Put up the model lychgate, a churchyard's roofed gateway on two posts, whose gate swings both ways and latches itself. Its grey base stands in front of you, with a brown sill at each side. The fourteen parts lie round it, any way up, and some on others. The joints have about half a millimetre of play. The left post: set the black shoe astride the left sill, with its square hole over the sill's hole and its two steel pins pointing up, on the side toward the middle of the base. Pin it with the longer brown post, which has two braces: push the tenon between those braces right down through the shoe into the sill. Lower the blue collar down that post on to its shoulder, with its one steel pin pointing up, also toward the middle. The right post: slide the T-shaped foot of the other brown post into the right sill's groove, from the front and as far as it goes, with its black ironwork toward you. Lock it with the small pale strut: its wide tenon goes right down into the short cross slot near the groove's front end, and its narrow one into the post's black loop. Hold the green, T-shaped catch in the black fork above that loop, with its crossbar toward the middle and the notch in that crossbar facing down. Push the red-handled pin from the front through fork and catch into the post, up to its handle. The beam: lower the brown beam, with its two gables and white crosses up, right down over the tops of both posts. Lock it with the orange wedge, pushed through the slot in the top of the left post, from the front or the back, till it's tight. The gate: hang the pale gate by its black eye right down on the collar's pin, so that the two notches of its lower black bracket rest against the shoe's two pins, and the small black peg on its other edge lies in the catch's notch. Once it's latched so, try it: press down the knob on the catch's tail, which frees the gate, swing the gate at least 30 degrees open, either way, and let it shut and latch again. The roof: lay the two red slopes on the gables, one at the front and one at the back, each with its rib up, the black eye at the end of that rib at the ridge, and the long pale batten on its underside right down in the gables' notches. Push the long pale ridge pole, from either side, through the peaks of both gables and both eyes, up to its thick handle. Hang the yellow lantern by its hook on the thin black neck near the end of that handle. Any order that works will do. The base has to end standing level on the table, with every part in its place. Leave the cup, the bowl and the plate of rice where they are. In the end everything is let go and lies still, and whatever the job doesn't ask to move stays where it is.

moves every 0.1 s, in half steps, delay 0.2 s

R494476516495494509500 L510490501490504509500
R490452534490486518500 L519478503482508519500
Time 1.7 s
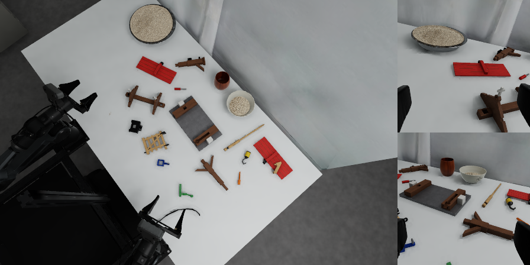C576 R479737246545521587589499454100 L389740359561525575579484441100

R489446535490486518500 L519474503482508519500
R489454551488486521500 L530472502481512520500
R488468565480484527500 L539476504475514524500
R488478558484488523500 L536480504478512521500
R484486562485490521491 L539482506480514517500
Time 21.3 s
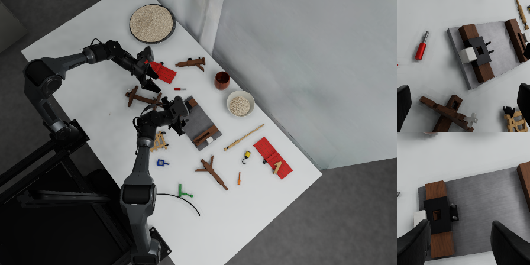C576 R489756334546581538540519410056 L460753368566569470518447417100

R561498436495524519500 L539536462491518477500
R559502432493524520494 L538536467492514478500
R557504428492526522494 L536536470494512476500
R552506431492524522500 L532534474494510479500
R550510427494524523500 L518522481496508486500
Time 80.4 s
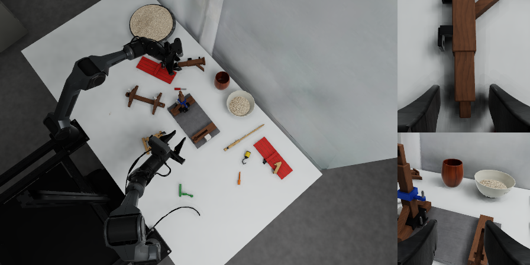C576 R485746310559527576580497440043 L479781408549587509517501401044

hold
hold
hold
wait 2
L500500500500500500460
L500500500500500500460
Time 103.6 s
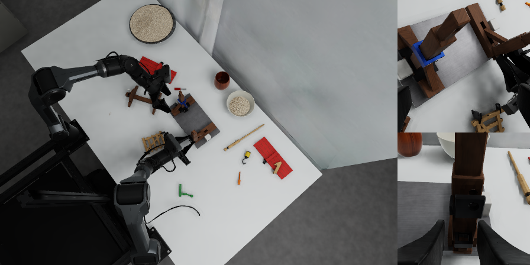C576 R495771311575535556560500420030 L473748346554577466509455411099

R490526487491502511485
R489534488490500512500
R495526493491500511500
R501518498494500508500
R507512501
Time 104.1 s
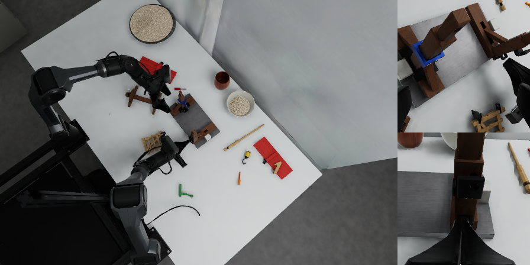C576 R492772309573540555560500420000 L473748346554577466509455411099

R510508503
R514508509
R517508511
R520508514
R520510514
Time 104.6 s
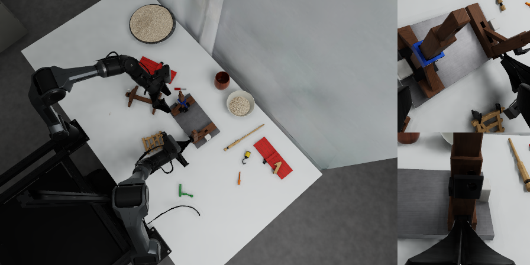C576 R494773310573542554560500420000 L473748346554577466509455411099

R518510515499500502500
R518510515
R518510515
R518510515
R517510514
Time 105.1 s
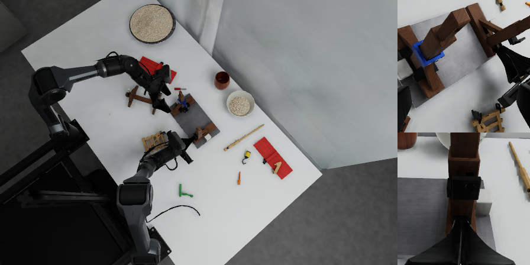C576 R498773313573541554559501419000 L473748346554577466509455411099

R515510513
R512510510
R511510509
R508510509
R508510509
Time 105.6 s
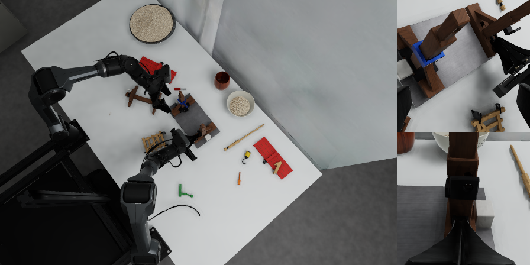C576 R502773316573541554559501419000 L473749346554577466509455411099

R508510509
R503512505
R500512503
R500512503
R500512503
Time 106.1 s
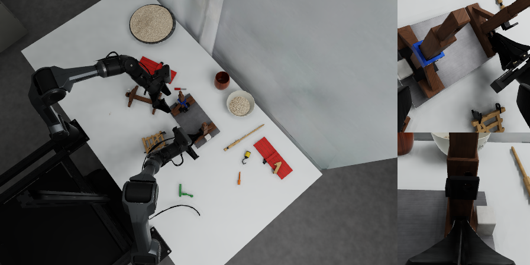C576 R504773317573541554559501419000 L473749346554577466509455411099

R500510503
R500510503
R502510501
R500510500
R500510500
R500510500
R500510500
R498510499
R498508499
R498508499
R498508499
R498508499
R488500490 L502478478487492500500
R477492484 L506458455474486500500
R477494484 L503460459474486500500
R472482477501500498500 L503448450470482498500
R464470475 L502444444464480499500
R494454466510506498500 L500442443460476501487
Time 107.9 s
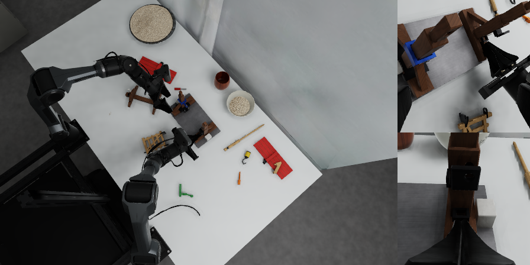C576 R503774316572544554560500420000 L473746344556574464516447417099

R529440459515514497500 L499444448461476504487
R544440463517516496500 L497454456467482502492
R558440468518512491514 L496458461470484501487
R566440474517506488506 L496458461469484503487
R568440478516502487500 L498458462469484503493
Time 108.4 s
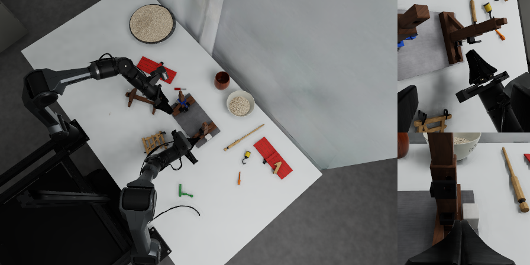C576 R504768312574542553557503418002 L474738337562567459530431434084

R569438482516498484504 L497458463469484503487
R570438485515494482508 L497458463469486503488
R570440488515492482505 L495460465469486503493
R573442488514488480509 L495460465469486503487
R573442488514484477509 L494460466469484503488
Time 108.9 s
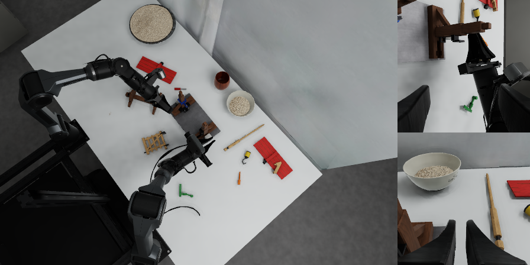C576 R520761309576533557558505419010 L474733333566561455540422452063

R570444488512482479500 L494458466469486503494
R569454482509476479509 L494458469468484504487
R569462479507472480508 L496458471468484504487
R562468482505472481500 L495460472469486503493
R556486476502472486509 L495462472469486503500
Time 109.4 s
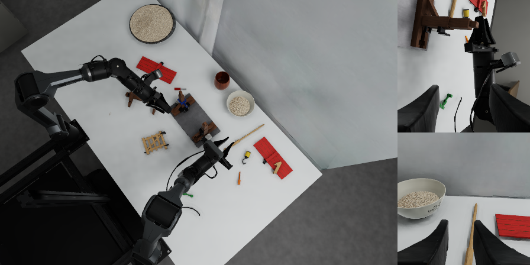C576 R537754306571522567568501427025 L473728330570555453548416474043

R554496472499470489509 L496462473468486504500
R551500470498470493500 L496462476468486504500
R545508465495474496505 L495462478469488503500
R540518461493476499505 L495462478469488503500
R539524460493478502500 L494460479469488503500
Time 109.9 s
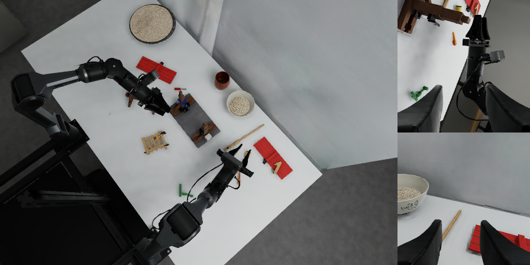C576 R552756298559521578581494441036 L473723327573548452554416497039

R539528457493482505500 L494462482468486504500
R536530457492486506500 L494462485468486504500
R535528458492488506500 L496462486468486504500
R539528460494494508500 L498462490466486503500
R542528459495496509500 L497462495466486503500
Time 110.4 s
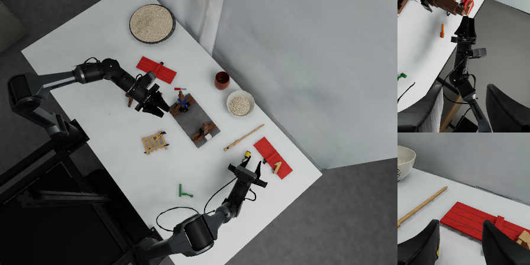C576 R562765288548530583587491452040 L473719325576542451556420519039

R541524464495498509500 L497464495467486502500
R542520468498502509500 L499464502467486502500
R540514476501504508500 L499466504470486501500
R535508483502504507500 L499468507473486501500
R527502489503504505500 L499470504477490499500
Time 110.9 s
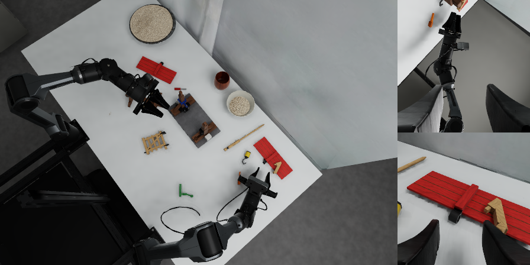C576 R573774277546538580588492454040 L473715325580535451556428541039

R524496496505504504500 L499474502484494497500
R520494501506506505500 L498480499493496496500
R517490504507504504500 L497482497
R513490506507504504500 L495484496
R512488507506504502500 L498482496
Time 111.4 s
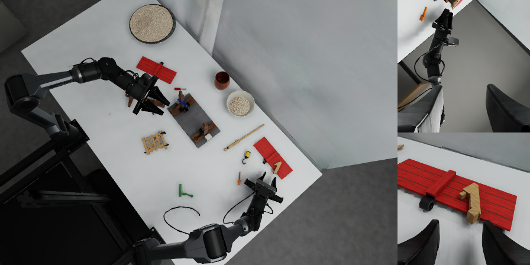C576 R579777273547541578586495450040 L473713326583531453554433551039

R512488507506504502500 L498484496
R512488507506504502500 L500486497
R509486508507502501500 L498490499
R504484508507502501500 L500494500
R499484510507500501500
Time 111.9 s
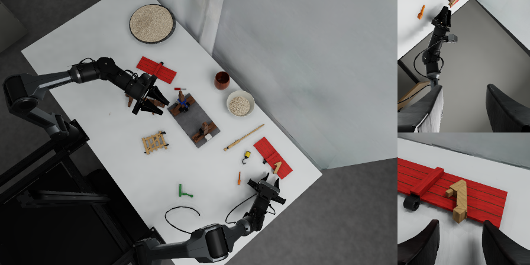C576 R583779272549542576585496447040 L473712326583530453553433552039

R498482512507500501500
R498482512507500501500
R495482512506500499500
R495482512506498499500
R495482512
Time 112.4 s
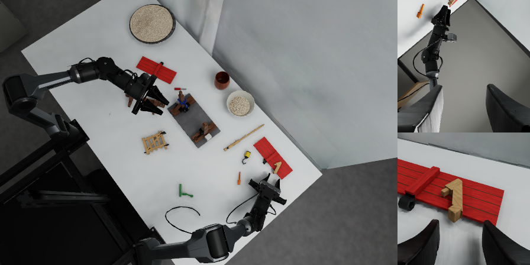C576 R584779272550542576584497446040 L473711326583529453553433552039

R497484510
R497484510
R498488506
R497492503
hold
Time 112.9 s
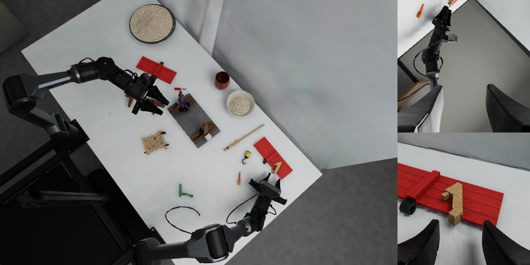C576 R584778272550541577584498446040 L473711326583529453553433552039

hold
hold
R497504500
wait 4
R503506513502500501500
R502508523503500503500
R504508524
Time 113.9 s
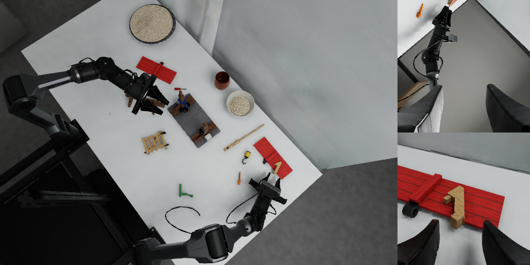C576 R583777273549540577585498447040 L473711326583529453553433552039

R507510519
R514512514
R514512509
R515512507
R515514507
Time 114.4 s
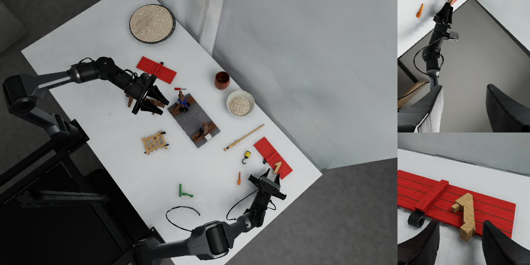C576 R583777277548539579585500448040 L473711326583529453553433552039

R513514506
R513514506
R515514507
R512512505
R510510501
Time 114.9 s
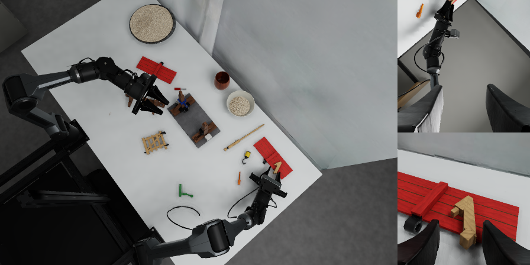C576 R585778279548538579585500448040 L473711326583529453553433552039

R507510498
R508510496
R508508496
R508508496
R505508497
R504504498
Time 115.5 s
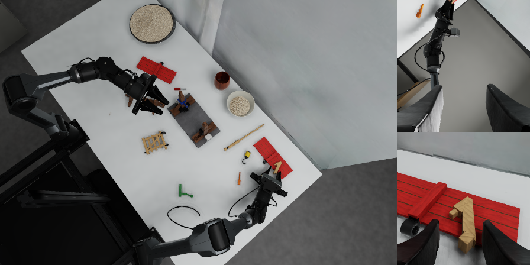C576 R586779280549539578585500447040 L473711326583529453553433552039

hold
hold
hold
hold
R500500500500498500460
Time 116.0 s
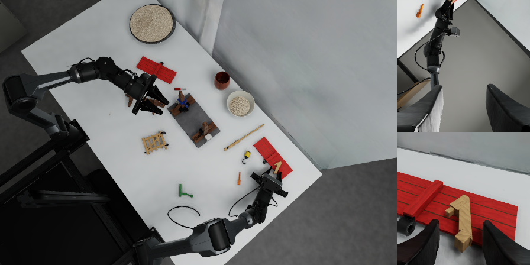C576 R586780280549539578585500447040 L473711326583529453553433552039

R498500499500498500460
R497500500500498500476
R496502502500498500488
R496500502500500500488
R497500500500500500488
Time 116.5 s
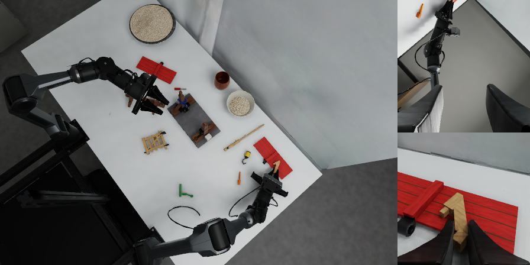C576 R586780280549539578585500447013 L473711326583529453553433552039

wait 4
R500496500 L501504498488504495500
R501490498 L505508497478508492500
R501486498 L504510495480508493500
R501482498 L499512494488506498500
R501462498 L497508495494504501500
R500444500 L495508493
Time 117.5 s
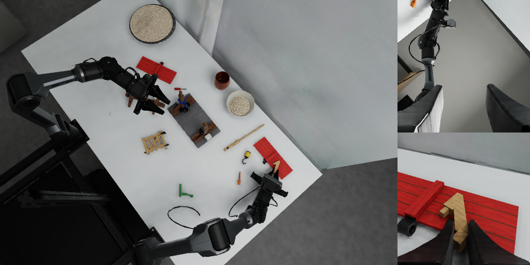C576 R586779280549540578585501447013 L474711326583522450551436557039

R492430516495494491490 L497508495
R484424531490490481490 L495508496
R482434534489488478490 L495508496
R473438542486484473490 L497506497
R467438543483482470490
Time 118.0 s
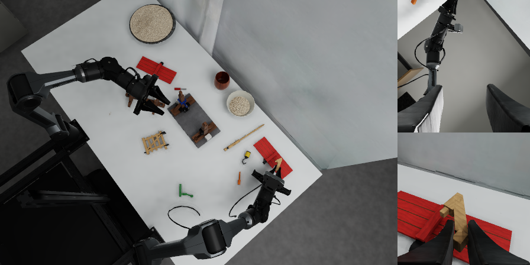C576 R585768282548538579586496449013 L474711326583521448552437557039

R472448537485486472490
R468446538484484469490
R462446539481484466490
R473456529486488473490
R468454533486486470490
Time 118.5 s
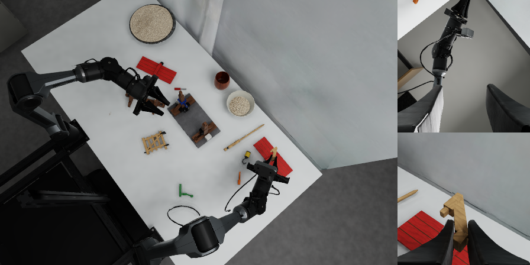C576 R578756291545536581589475462013 L474712326583521448552437557039

R461450535483484467490
R471462525485488474490
R466458529486486470490
R458456532484484466490
R448452535479482459490
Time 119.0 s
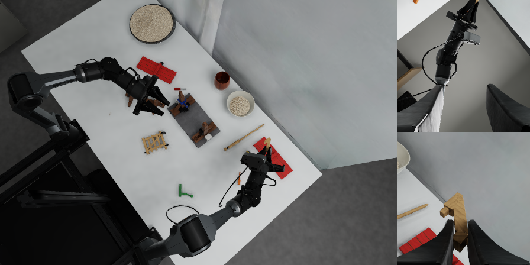C576 R571747298543535583585455475013 L474712326583521448552437557039

R444446539479480456490
R442448538481480458490
R443452534481482458490
R442456529480482455490
R440458528480480455490
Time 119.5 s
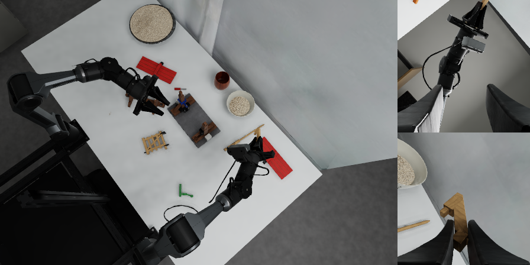C576 R559738306540534585572431494013 L474712326583521448552437557039

R440458525482482456490
R440458525483482458490
R438462521482482456490
R439462520482482456490
R438464518482482456490
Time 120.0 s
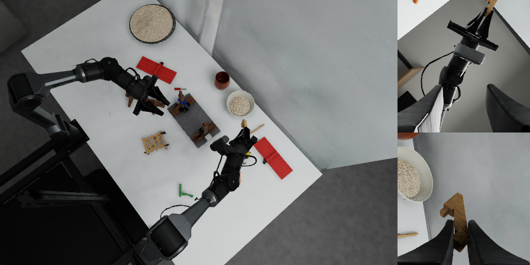C576 R545730313536534587547413514013 L474712326583521448552437557039

R439466517483482458490
R438468516483482458490
R437470513482482456490
R437472510482484456490
R437474507483482455490
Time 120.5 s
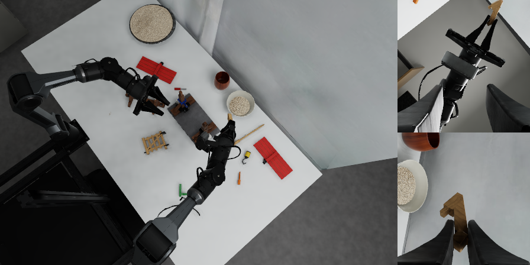C576 R531723317533534588516406530013 L474712326583521448552437557039

R437476507483482455490
R438476506485482456490
R438476503485484456490
R438476503485484456490
R438478500485484456490
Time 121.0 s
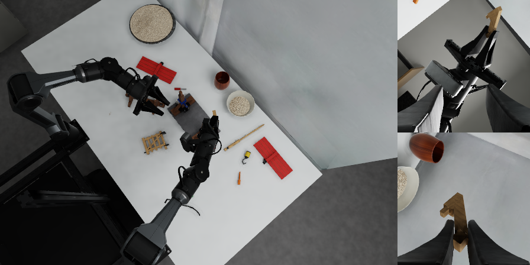C576 R516718320529534589481411541013 L474712326583521448552437557039

R439480499483484458490
R437482497483484458490
R439484496483484458490
R437486494483482455490
R438486493483482452490
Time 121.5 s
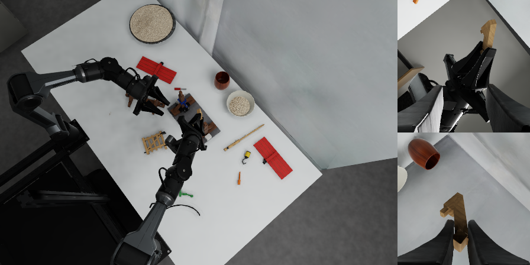C576 R502714320527535590451425544013 L474712326583521448552437557039

R443486494483484455490
R450488495486488460490
R461490494488490467490
R470492493489494473490
R475492495491496477490
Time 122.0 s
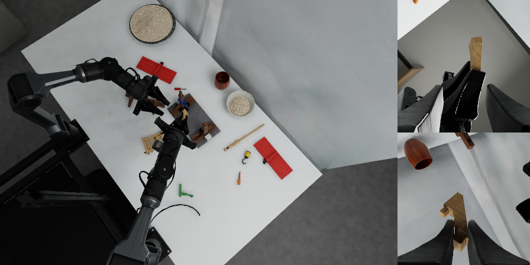C576 R488712320525537589426447543013 L474712326583521448552437557039

R483492496493498481490
R487492497495500488490
R490492497496500489490
R488490498496500489490
R488488498496500489490
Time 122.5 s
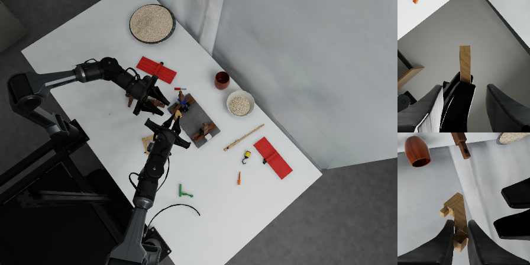C576 R482712319526539588418460542013 L474712326583521448552437557039

R491488498498500490490
R498486499501502493490
R503484500
R506486499
R506486499
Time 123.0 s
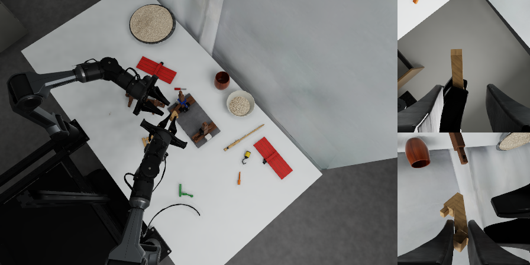C576 R479712319526541588415466541013 L474712326583521448552437557039

R506486499
R504488501
R502490501
R502494501
hold
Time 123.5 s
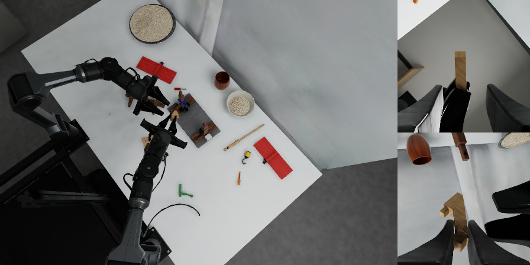C576 R480711319528540587415467542013 L474712326583521448552437557039

hold
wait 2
L514506493
L523510488498498499500
L529512487
L522508489
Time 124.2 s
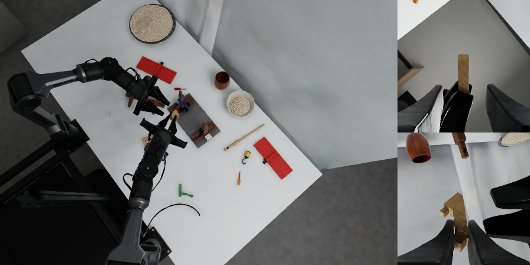C576 R480711319528539588415467542013 L474712325583521448553437558039

L519504490
L519500490
L516498490
L518498491
L520498491501500496500
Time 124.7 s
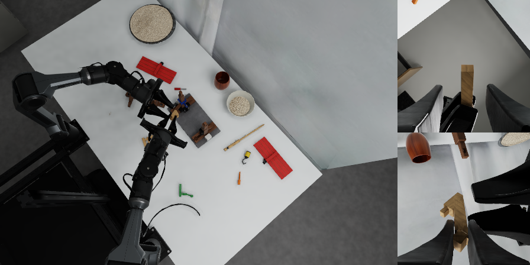C576 R480711319528539588415467542013 L477715323583521448552438559039

L518498491
L518498491
L518496491
L515494492
L509494495
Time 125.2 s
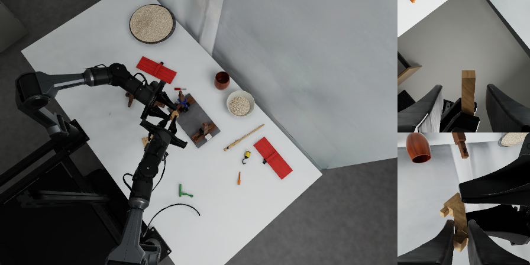C576 R480711319528539588415467542013 L480715322583520448552438559039

L508494496
L507494498
L507494498
L507494498
L504496498
hold
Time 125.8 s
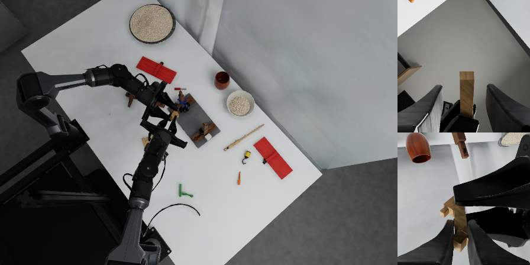C576 R480711319528539588415467542013 L481715322583520448552437559039

hold
hold
hold
L501500498500500500461
L500500500500500500461
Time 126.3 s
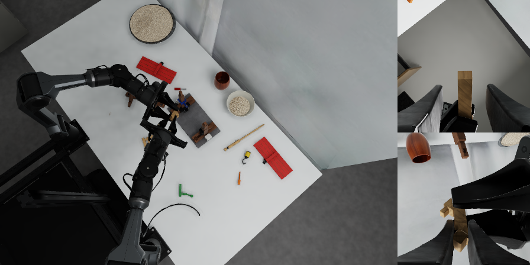C576 R480711319528539588415467542013 L481715321583520448551437558039

L500500500500500500476
L500500500500500500490
L500500500500500500490
L500500500500500500490
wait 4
R499502502
R500502503
R500502503498500499518
R500502503498500499518
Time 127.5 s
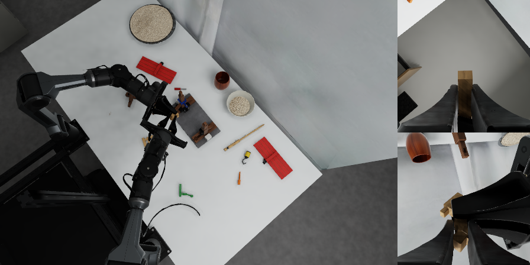C576 R480711319528539588415467542013 L482715321583520448551437558011

R500502503498500499513
R502506501
R502506501
R500506500
R498502493
